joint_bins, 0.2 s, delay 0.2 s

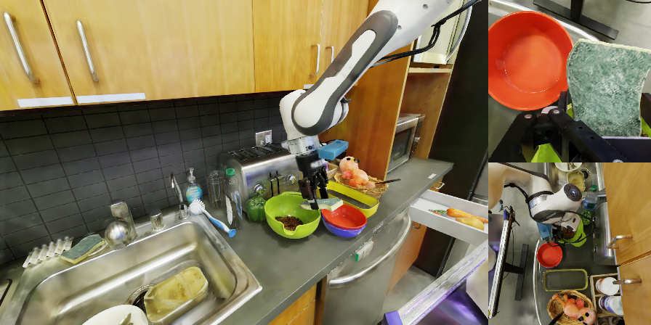R joints 15 6 7 -138 -1 125 0, 369 154 284, -30 -11 -95, -38 92 1, 72. Camera -16 584 630, 85 -39 -35, -44 -90 -6

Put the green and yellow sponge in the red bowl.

123 127 123 126 124 124 120 95
